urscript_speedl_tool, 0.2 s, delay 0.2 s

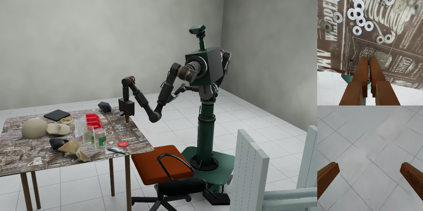R 87 1029 2893, -58 75 32, 51 3 86, 72. L -219 806 1897, 1 100 -2, -62 2 78, 2. Base. Head 58 40. Camera 846, 0 34 94, 100 0 0

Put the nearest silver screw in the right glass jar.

speedl(in_tool([0.000, 0.000, 0.000, 0.00, 0.00, 0.00]), a=5) # right
rq_move(0) # right
speedl(in_tool([0.000, 0.000, 0.000, 0.00, 0.00, 0.00]), a=5) # left
rq_move(255) # left
set_base([0.000, 0.000, 0.00])
set_head([0.00, 0.00])
